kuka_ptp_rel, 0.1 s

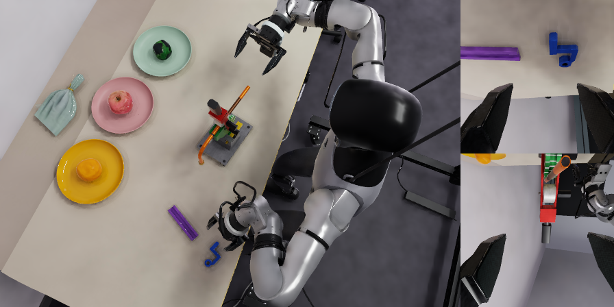R joints -83 -85 94 20 -82 21 -78, 297 -154 215, 19 96 -22, -98 19 -2, 80. L joints -49 91 -78 -52 59 50 -87, 203 270 78, 32 49 -81, -88 47 -7, 61. Camera 153 304 972, 12 -27 -96, -91 -40 0

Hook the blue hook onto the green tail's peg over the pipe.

R: GRIP(81.5)
L: PTP_REL {A1 0.21, A2 -0.03, A3 -0.11, A4 0.28, A5 -0.20, A6 0.47, A7 -0.05}
L: GRIP(61.0)
